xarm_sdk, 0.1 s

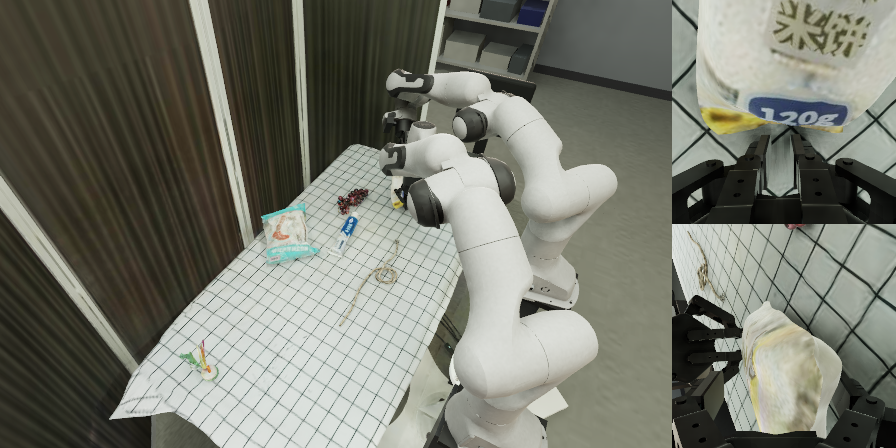R 528 -504 88, -37 75 -55, 33 -45 -83, 72. L 432 -358 22, 1 0 -100, -70 -72 -1, 15. Camera 112 704 989, 36 -61 -70, -86 -51 0
right.set_servo_cartesian([527.7, -504.2, 88.0, -123.7, -4.6, 29.6])
right.set_gripper_position(719)
left.set_servo_cartesian([432.2, -358.0, 21.7, -179.6, 0.0, -44.1])
left.set_gripper_position(149)

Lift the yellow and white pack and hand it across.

right.set_servo_cartesian([525.7, -503.2, 93.5, -122.3, -5.0, 29.9])
right.set_gripper_position(640)
left.set_servo_cartesian([432.3, -358.7, 21.7, -179.6, 0.0, -44.2])
left.set_gripper_position(147)
